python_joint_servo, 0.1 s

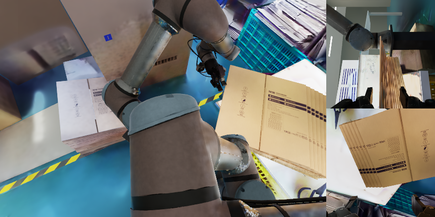R joints 44 -127 109 -95 -71 -41, 373 -301 444, 49 -3 -87, 2 100 -3, 88. L joints 79 -41 87 -47 -151 91, 439 46 74, -63 -78 0, 1 0 -100, 48. Camera -125 20 756, 35 27 -90, 60 -80 0
right.servo_j([0.765, -2.212, 1.911, -1.657, -1.236, -0.720])
right.gripper.move(0.088)
left.servo_j([1.383, -0.709, 1.522, -0.820, -2.638, 1.582])
left.gripper.move(0.048)

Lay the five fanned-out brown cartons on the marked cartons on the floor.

left.servo_j([1.300, -0.688, 1.482, -0.800, -2.723, 1.581])
